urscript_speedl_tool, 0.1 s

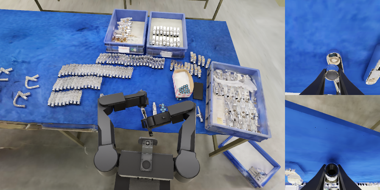R 43 1201 477, -13 87 48, -97 0 -26, 21. L 9 1168 588, 2 100 -10, 100 -2 4, 22. Camera 1220, 1 86 52, 100 -1 0

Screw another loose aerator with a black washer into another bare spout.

speedl(in_tool([0.000, 0.000, 0.000, 0.00, 0.00, 0.00]), a=5) # right
rq_move(223) # right
speedl(in_tool([-0.004, 0.007, 0.000, 0.00, 0.00, 0.00]), a=5) # left
rq_move(227) # left
